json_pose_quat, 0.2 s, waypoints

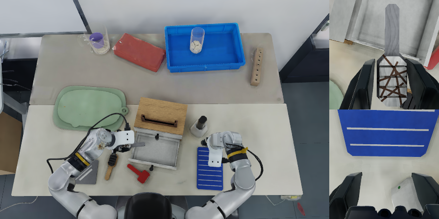R 301 -229 41, 17 -1 -98, 4 100 0, 59. L 283 109 82, 6 -48 -87, -99 -11 0, 34. Camera 56 -44 1085, 35 1 -94, 1 -100 -1
{"right": {"position": [0.301, -0.229, 0.041], "rotation": [0.088, 0.022, 0.996, -0.002], "gripper": 0.059}, "left": {"position": [0.283, 0.109, 0.082], "rotation": [0.167, 0.719, -0.647, 0.188], "gripper": 0.034}}

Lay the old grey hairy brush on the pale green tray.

{"right": {"gripper": 0.060}, "left": {"position": [0.293, 0.139, 0.092], "rotation": [0.162, 0.738, -0.625, 0.196], "gripper": 0.000}}
